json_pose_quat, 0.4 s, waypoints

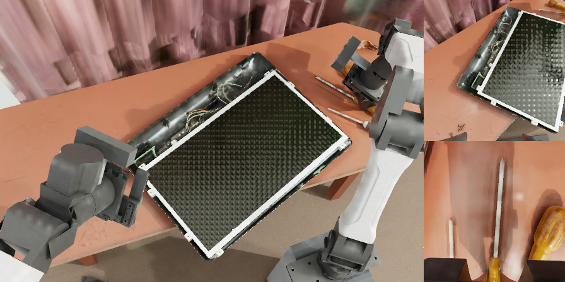R 329 -565 14, 18 15 -97, 58 -81 -2, 16. L 230 70 222, 48 -50 -72, -72 -69 0, 73. Camera -71 4 973, 41 -15 -90, -35 -94 0
{"right": {"position": [0.329, -0.565, 0.014], "rotation": [0.045, -0.945, -0.303, -0.109], "gripper": 0.016}, "left": {"position": [0.230, 0.070, 0.222], "rotation": [0.145, 0.854, -0.363, 0.342], "gripper": 0.073}}

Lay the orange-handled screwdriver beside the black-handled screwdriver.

{"right": {"position": [0.327, -0.563, 0.014], "rotation": [0.045, -0.947, -0.300, -0.110], "gripper": 0.027}}
